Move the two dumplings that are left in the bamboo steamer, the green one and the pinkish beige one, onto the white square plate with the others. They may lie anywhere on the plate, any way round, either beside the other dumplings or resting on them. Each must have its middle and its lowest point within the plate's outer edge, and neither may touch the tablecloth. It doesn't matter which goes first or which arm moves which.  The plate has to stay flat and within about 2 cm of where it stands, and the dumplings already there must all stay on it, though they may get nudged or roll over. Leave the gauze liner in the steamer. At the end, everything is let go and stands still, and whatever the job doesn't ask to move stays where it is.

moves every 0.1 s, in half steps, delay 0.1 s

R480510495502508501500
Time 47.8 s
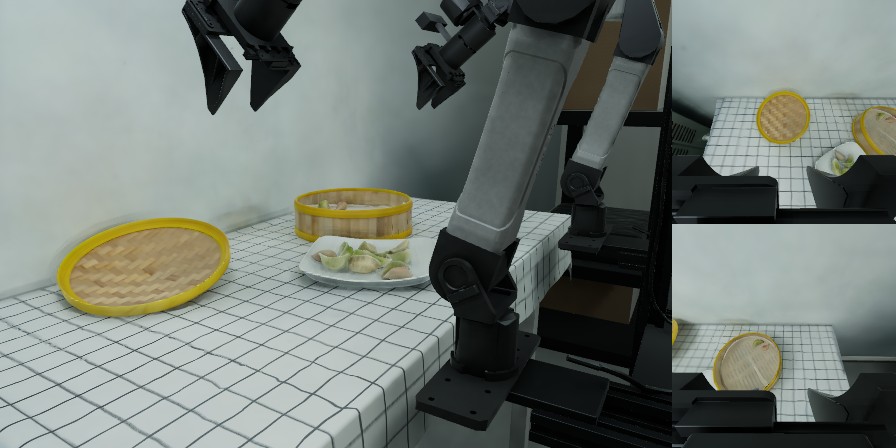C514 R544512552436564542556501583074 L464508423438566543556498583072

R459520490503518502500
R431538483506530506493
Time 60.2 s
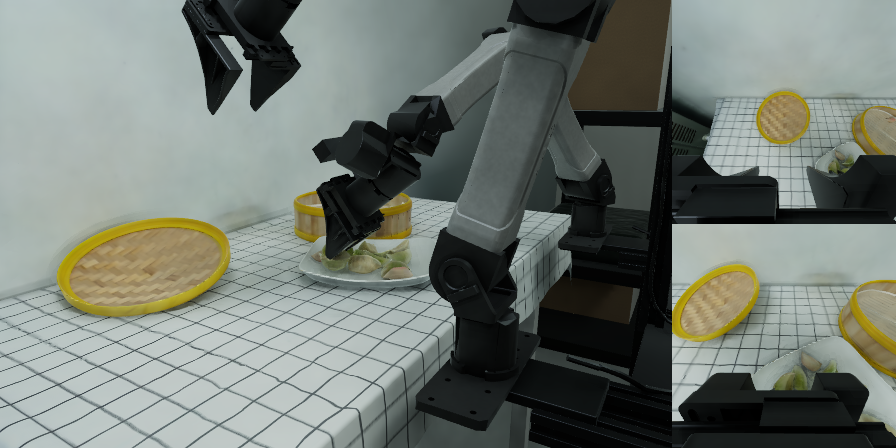C514 R493568459434561545557500582024 L464508423438566543556498583072

R498528480494496499490
R498528480495496497490
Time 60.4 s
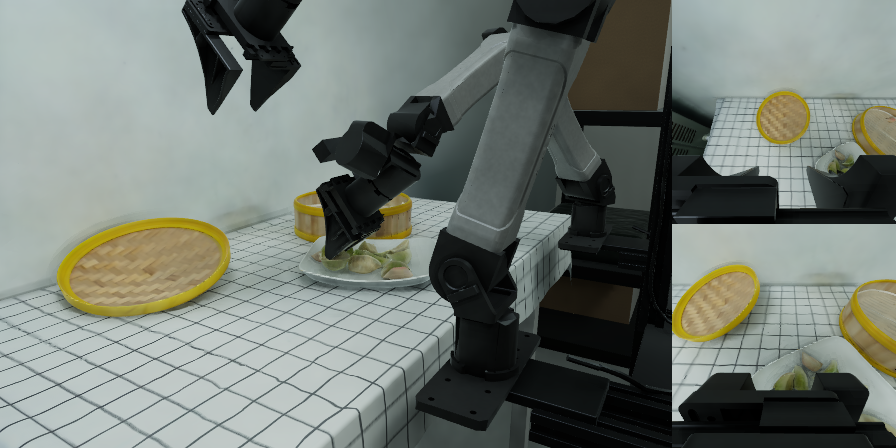C514 R492568459434561545556501583024 L464508423438566543556498583072

R500526484495496497490
R500518488
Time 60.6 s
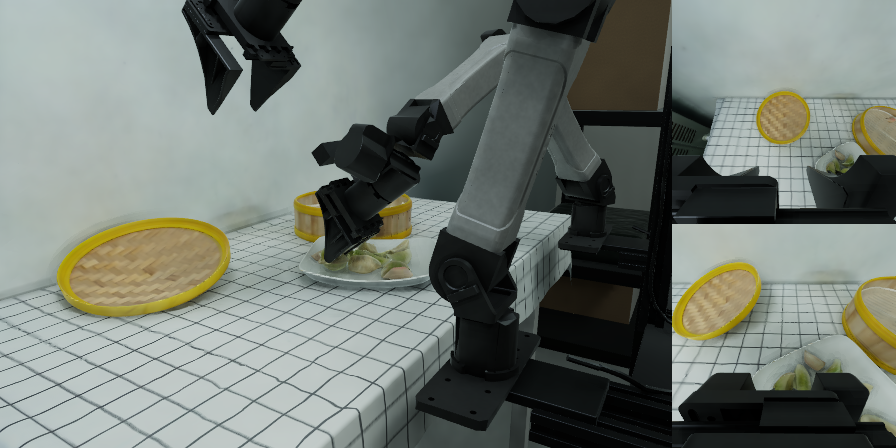C514 R492570458434561544556501583024 L464508423438566543556498583072

R500504493
R498498496
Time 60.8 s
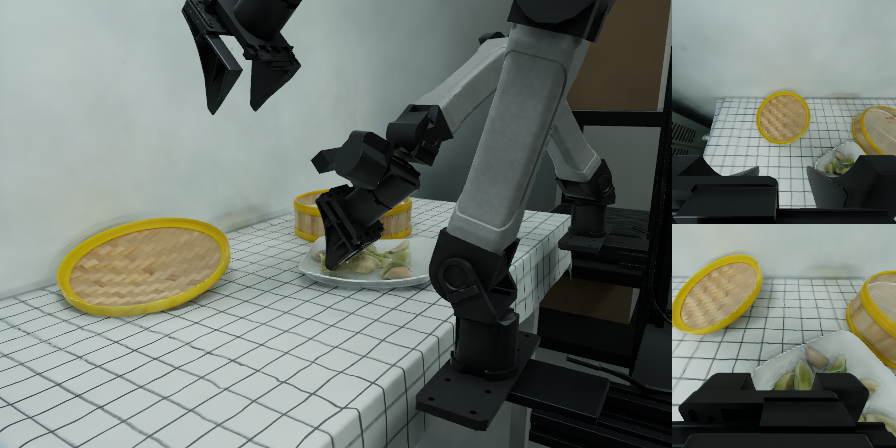C514 R493572457434562542555501584024 L464508423438566543556498583072

hold
hold
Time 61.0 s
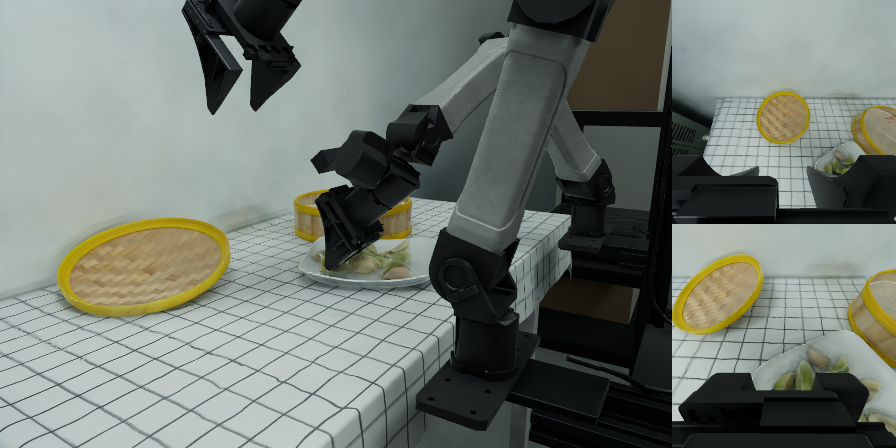C514 R492572457434563542555502584024 L464508423438566543556498583072

hold
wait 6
R501498503500500500520
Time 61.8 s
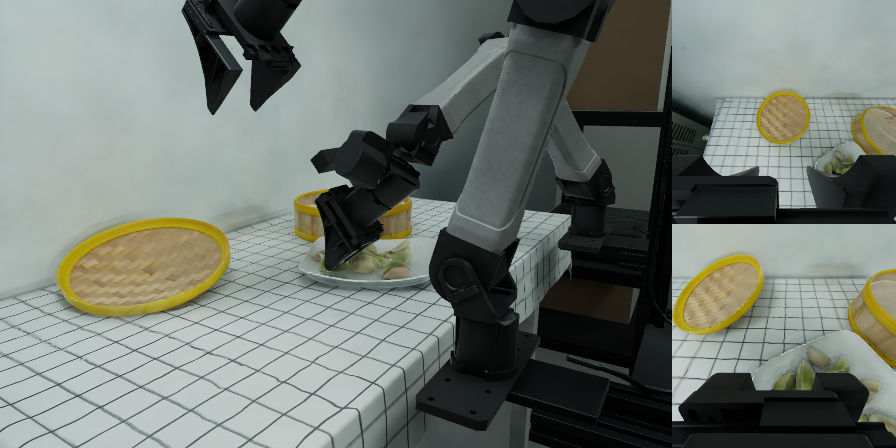C514 R492572457434563542555502584024 L464508423438566543556498583072

R501498503500500500520
R501498503500500500517
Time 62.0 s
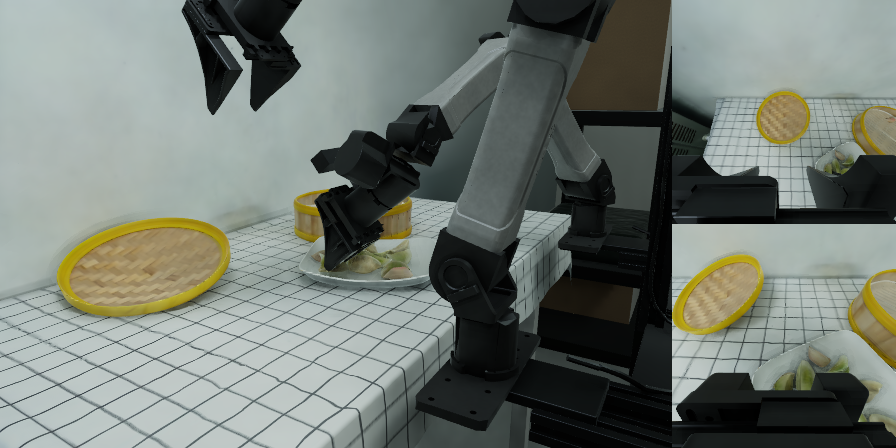C514 R492572457434563542555502584035 L464508423438566543556498583072

R500496500
R498494499
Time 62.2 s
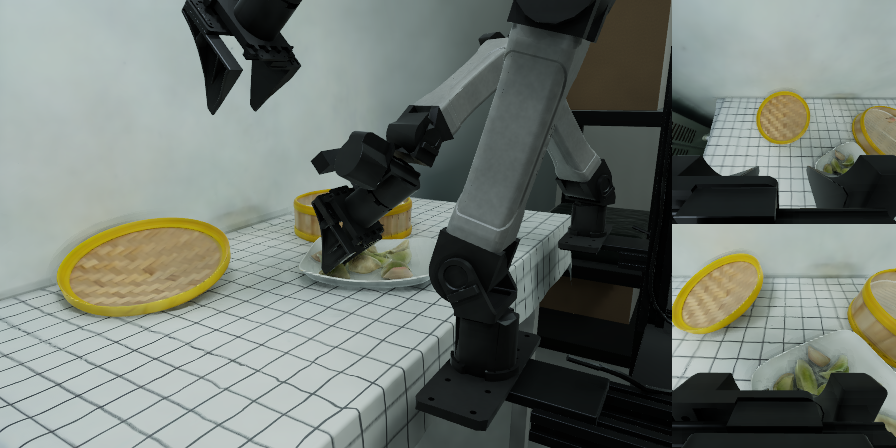C514 R493572457434563542555501584043 L464508423438566543556498583072

R498494499
R497494501
R497494501
R498470503499500506500
R499446506496500511500
R499408518494506515500
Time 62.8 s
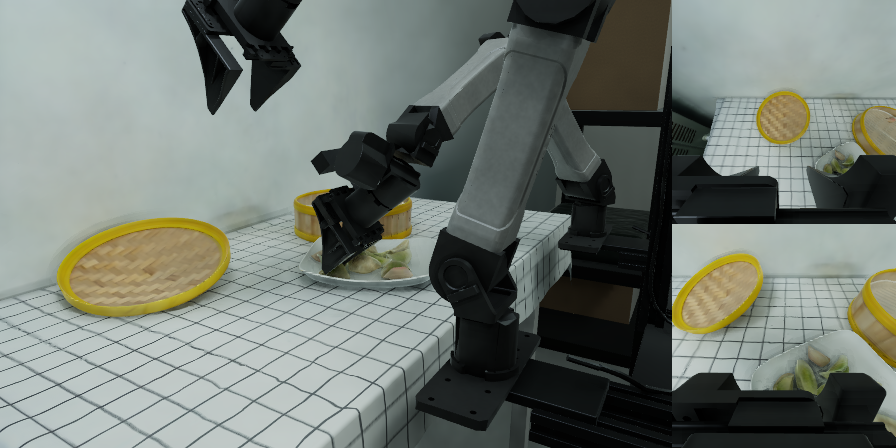C514 R493572457434563542555501584043 L464508423438566543556498583072

R495370529492512521500
R492360562493528519506
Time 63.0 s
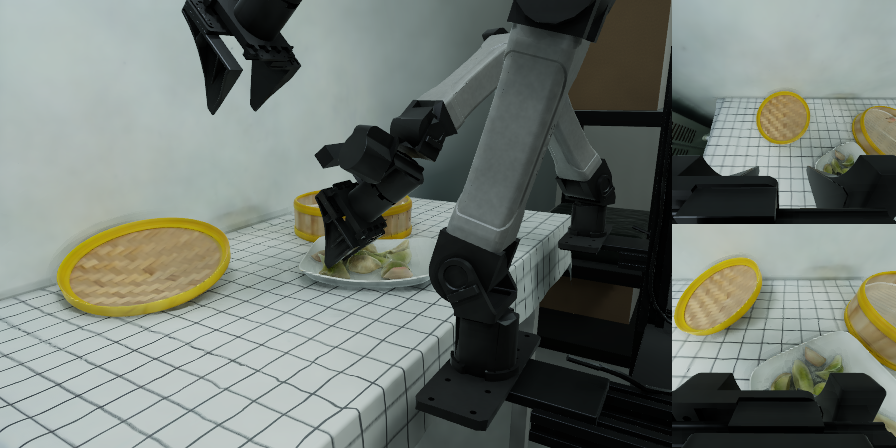C514 R494568457433562541555503584043 L464508423438566543556498583072

R496372595498542515506
R501410634501554505506
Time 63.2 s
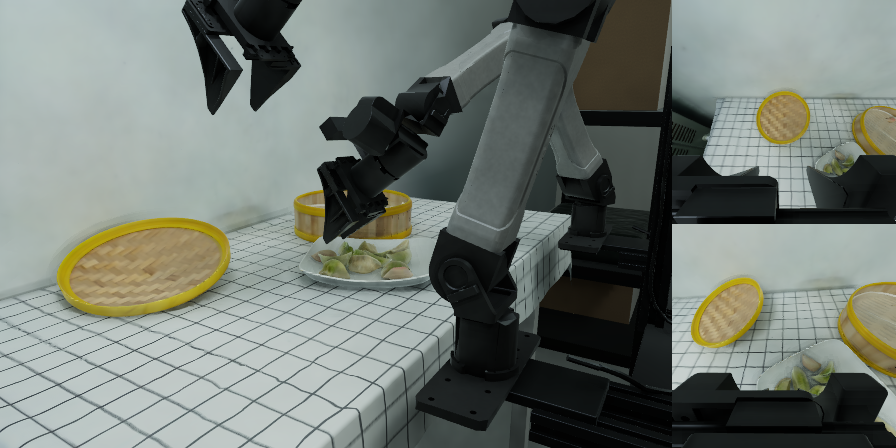C514 R493558459432560542558509581047 L464508423438566543556498583072

R512448659505558499500
R524476666508558493500
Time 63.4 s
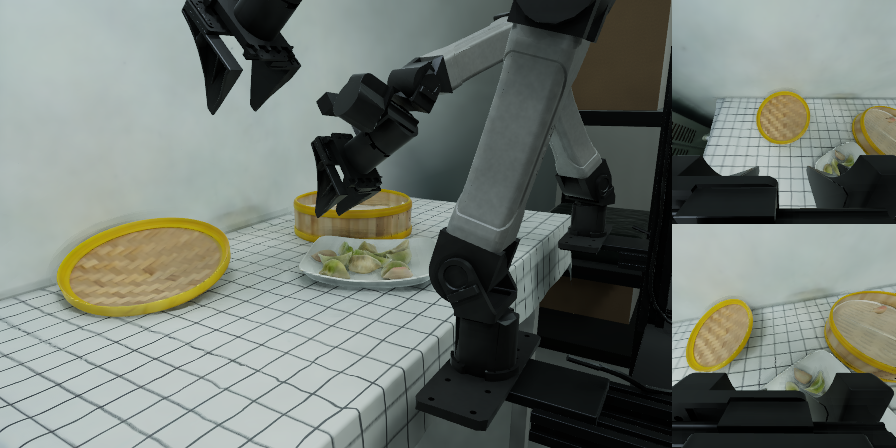C514 R491551469436559550568511572049 L464508423438566543556498583072

R526484663509556492500
R520480653509556496500
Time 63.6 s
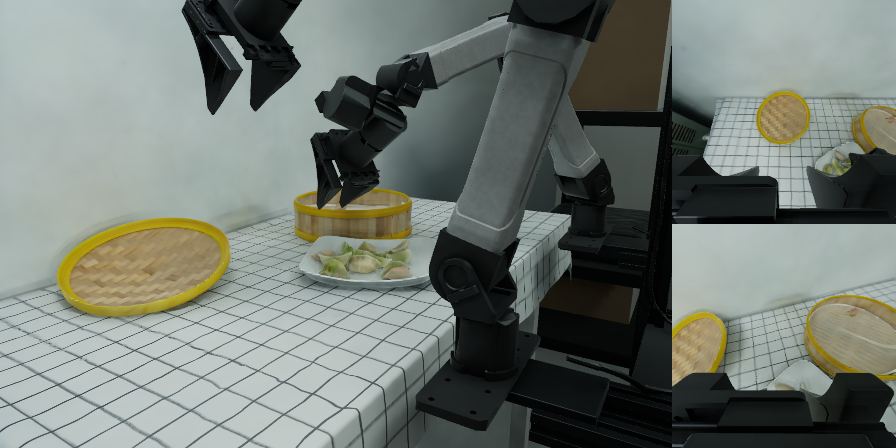C514 R492551482446559560578508562049 L464508423438566543556498583072

R515480650509556496500
R515496650510556494500
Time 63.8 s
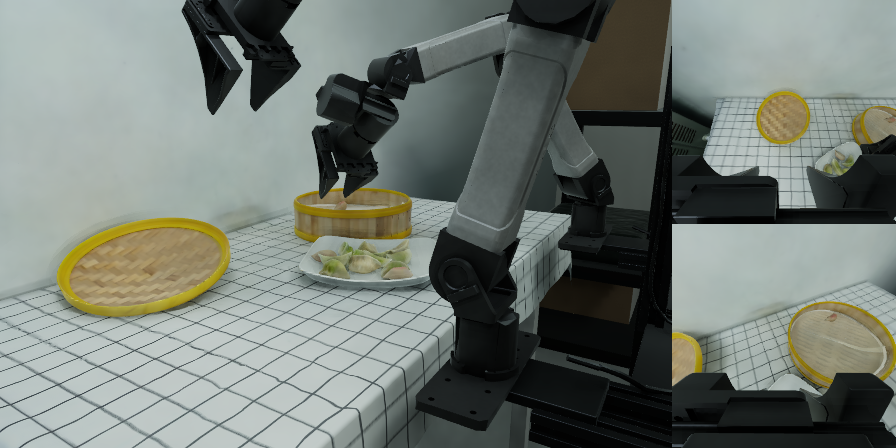C514 R493548493455559567586508550049 L464508423438566543556498583072

R521512651511554488500
R527524649512554486500
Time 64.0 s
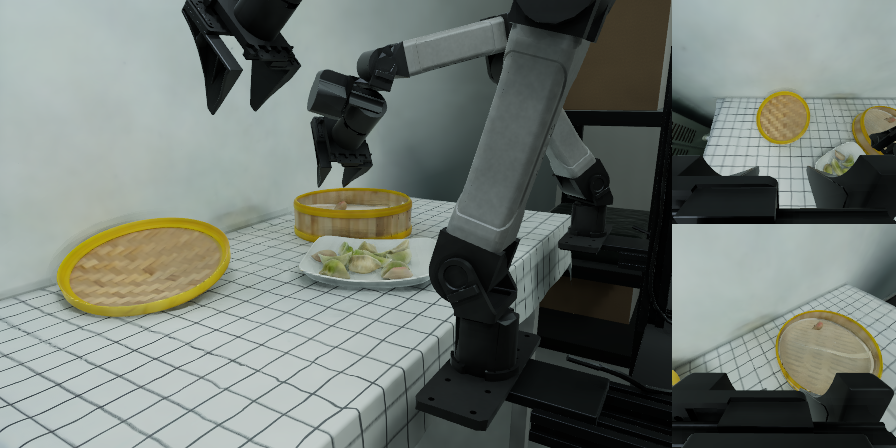C514 R493546505465558573592509537049 L464508423438566543556498583072

R527522645512552486500
R524520630510548490500
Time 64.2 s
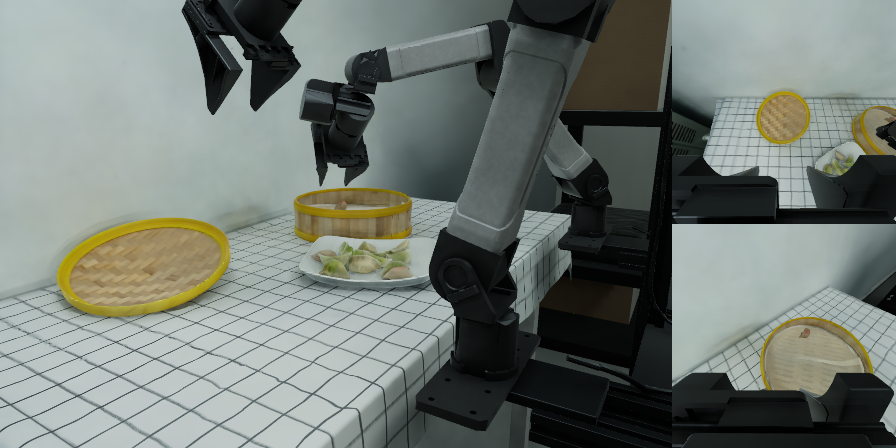C514 R493548516477558578597506524049 L464508423438566543556498583072

R523520620509544492500
R524520602508532493500
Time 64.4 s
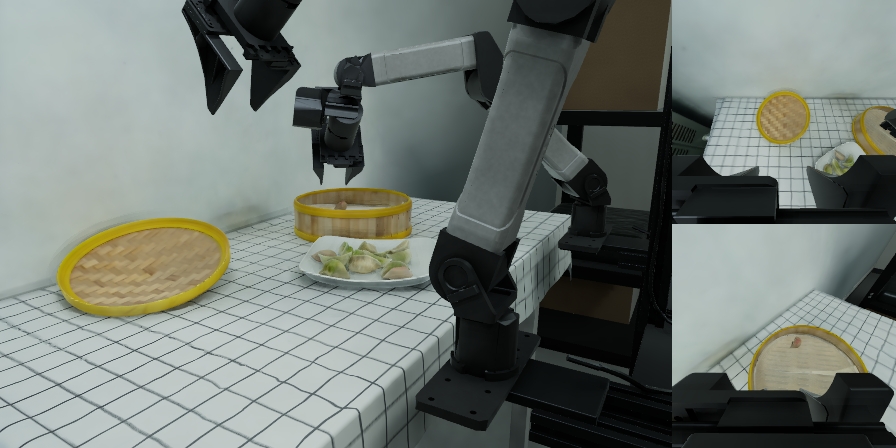C514 R494549527488557581599505512049 L464508423438566543556498583072

R522522589507520492500
R518520573506510494500
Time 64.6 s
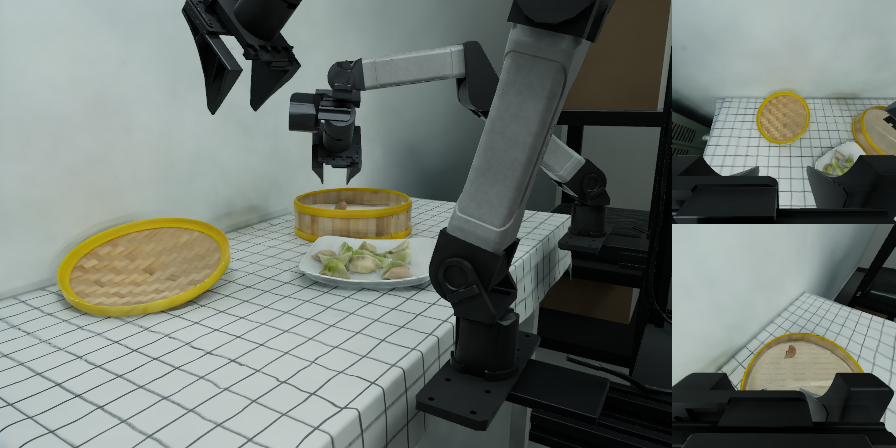C514 R495550535495556583600504503049 L464508423438566543556498583072

R511520562506504494500
R502510548
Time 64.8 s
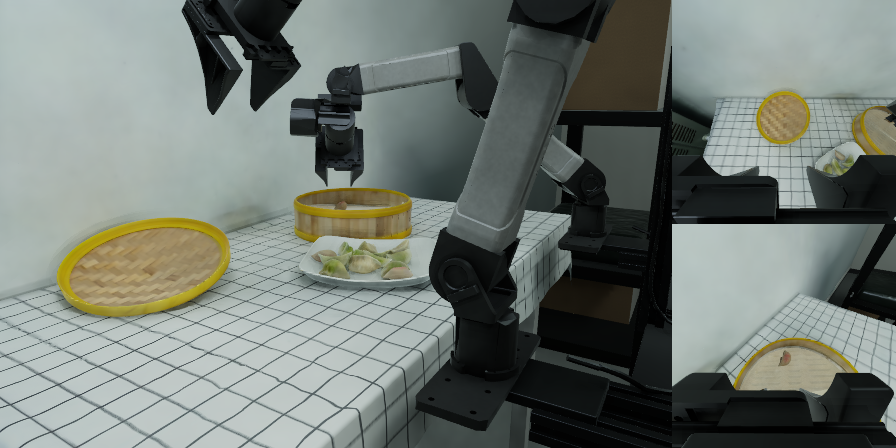C514 R497553540499556583600502500049 L464508423438566543556498583072

R495492536
R493482524504498505500
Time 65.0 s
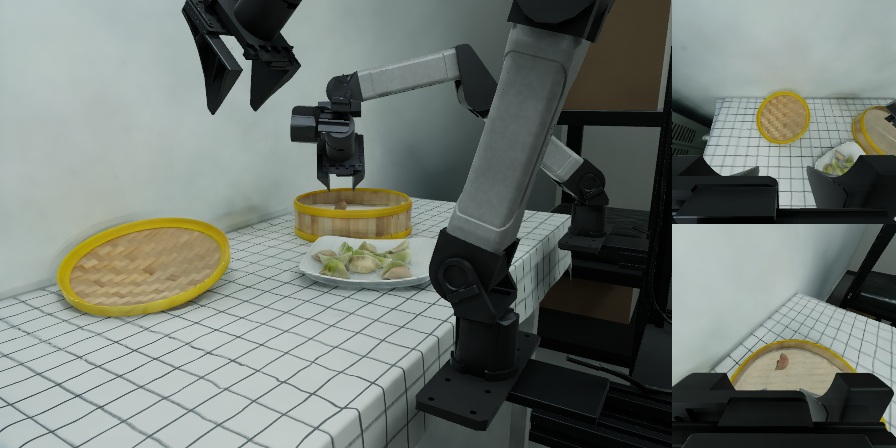C514 R498556543501556583600500499049 L464508423438566543556498583072

R494478518504498505500
R497476512504500505500
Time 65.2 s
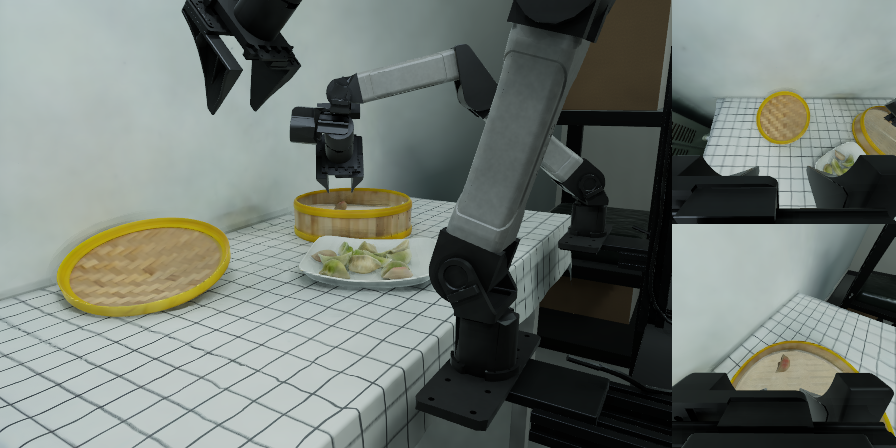C514 R497557544500556583600500500049 L464508423438566543556498583072

R500474512
R502474513
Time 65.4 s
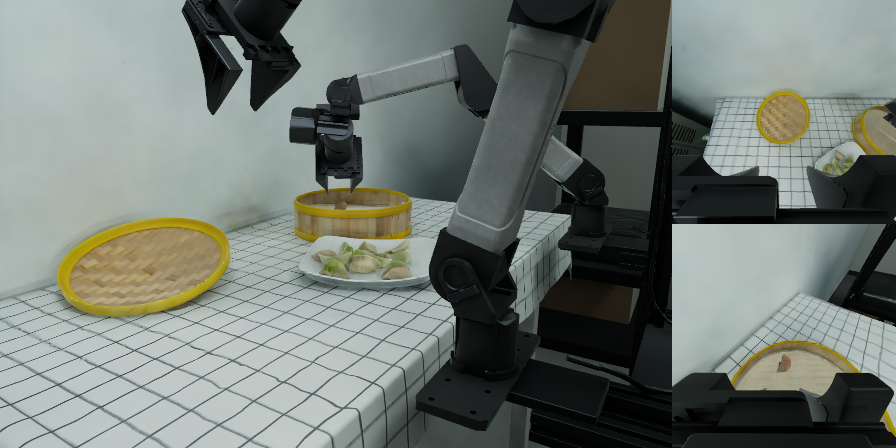C514 R497557544500556583600500500049 L464508423438566543556498583072

R502472513
R502474513
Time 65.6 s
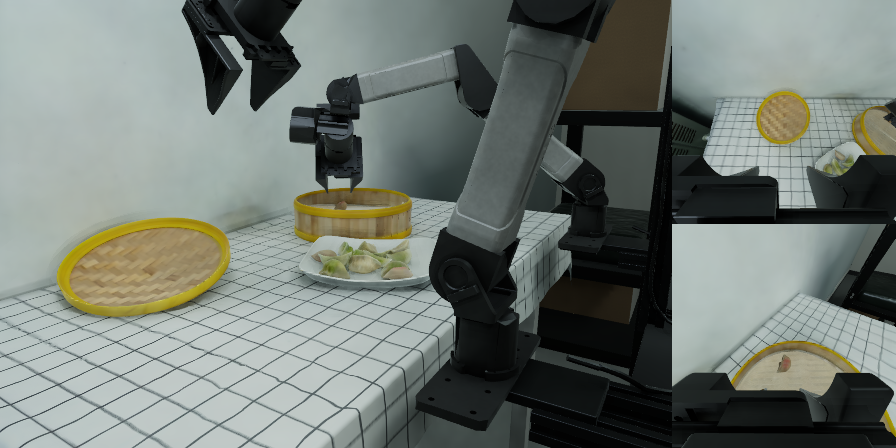C514 R497556544499556583600501500049 L464508423438566543556498583072

R501482510
R501492505
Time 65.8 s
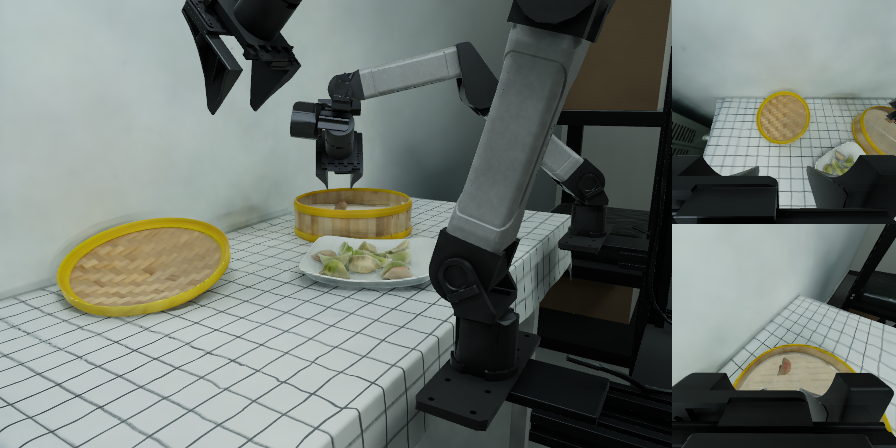C514 R497554545499555584600502500049 L464508423438566543556498583072

hold
R501504498
